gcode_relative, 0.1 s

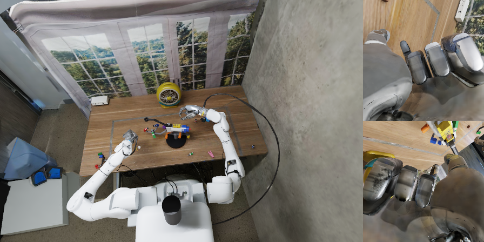R 580 -71 288, -17 68 -71, -98 -18 6, 18, tips -34 -151 236, -33 -176 236, -11 -149 138, 8 -150 135, 27 -154 126. L 479 319 145, 14 55 -82, 98 -18 4, 25, tips -52 150 232, -51 182 232, -27 152 133, -6 155 129, 17 164 122. Camera -182 -35 1406, 55 -3 -84, -7 -100 -1

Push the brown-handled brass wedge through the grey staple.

T1 G91 G1 X0.6 Y-0.9 Z0.0 A0.0 B0.0 C0.0 S19.9
T2 G91 G1 X0.7 Y4.6 Z-5.1 A0.3 B0.1 C1.0 S27.5
